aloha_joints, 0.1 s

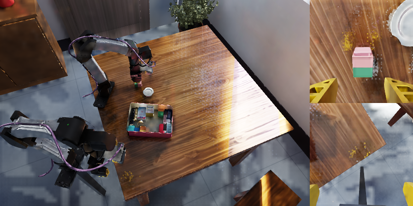R joints 3 74 86 -82 0 0, 255 -215 262, 34 2 -94, 6 -100 0, 93. L joints 36 78 49 -57 1 18, 182 358 76, 6 2 -100, 31 -95 0, 51. Camera 495 -430 1084, -14 53 -84, 97 24 -1
[0.630, 1.367, 0.853, -1.000, 0.016, 0.308, 0.55, 0.058, 1.292, 1.499, -1.430, 0.000, -0.002, 1.00]

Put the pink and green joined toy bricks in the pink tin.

[0.627, 1.400, 0.792, -0.895, 0.026, 0.314, 0.55, 0.058, 1.292, 1.499, -1.430, 0.000, -0.002, 1.00]
